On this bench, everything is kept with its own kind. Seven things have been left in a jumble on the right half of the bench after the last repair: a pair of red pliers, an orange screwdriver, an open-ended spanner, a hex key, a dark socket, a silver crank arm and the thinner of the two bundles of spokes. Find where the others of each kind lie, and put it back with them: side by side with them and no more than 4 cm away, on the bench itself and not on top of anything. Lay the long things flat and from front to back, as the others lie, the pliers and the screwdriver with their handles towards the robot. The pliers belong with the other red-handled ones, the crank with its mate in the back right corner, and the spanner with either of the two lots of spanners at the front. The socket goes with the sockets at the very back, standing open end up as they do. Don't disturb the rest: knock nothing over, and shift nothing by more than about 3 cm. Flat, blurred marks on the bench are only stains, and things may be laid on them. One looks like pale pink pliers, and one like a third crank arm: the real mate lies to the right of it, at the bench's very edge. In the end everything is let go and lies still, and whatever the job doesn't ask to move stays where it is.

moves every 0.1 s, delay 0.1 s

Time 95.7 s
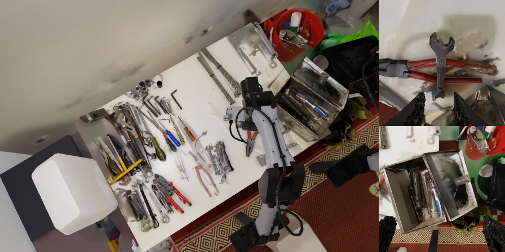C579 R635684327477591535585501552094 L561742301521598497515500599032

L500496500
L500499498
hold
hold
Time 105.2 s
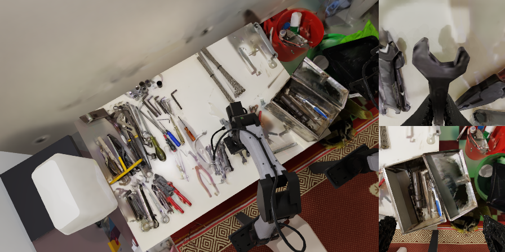C579 R635684327477591535585501553094 L548754278510598481589499545013

hold
hold
hold
hold
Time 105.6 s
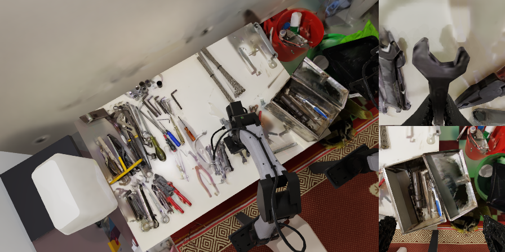C579 R635684327477591535585501553094 L548753278510598481589499545013

L500507502
L499515504502499501490
L500519502501499501490
L501523499499499500490
L502521495
L502517495
L502513496
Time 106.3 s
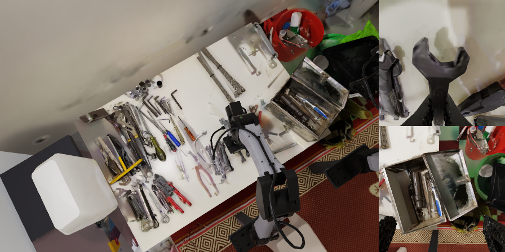C579 R635684327477591535585501553094 L547756278510598481589500545013

L501511498
L501511497
L501511497
L501510497
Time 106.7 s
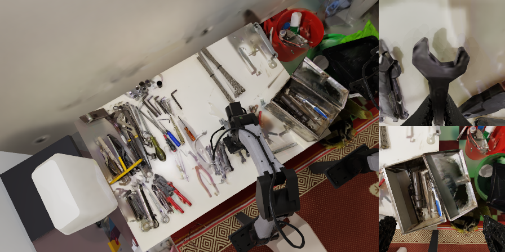C579 R635684327477591535585501553094 L548757278510598481589500545013

L501507499
L500503500
hold
hold
